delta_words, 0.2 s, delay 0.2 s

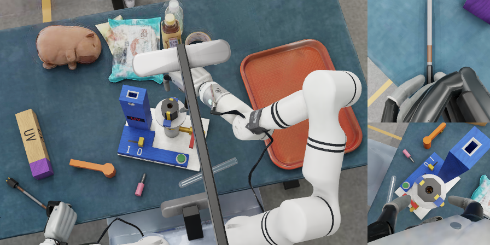R -21 1156 457, -39 89 -24, -54 0 84, 62, tips 0 85 136, -12 139 153, -14 79 83, -30 81 74, -49 81 77. L -398 1406 181, -41 86 29, 57 0 82, 13, tips 2 95 115, 26 111 142, 27 71 84, 38 79 72, 51 86 60. Camera 1417, 0 95 32, 100 0 0

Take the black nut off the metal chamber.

R left 7 down 15 near 5 tipaway 0 open 8t500500500i500500500 L tipaway 0 open 7t500500500i500500500
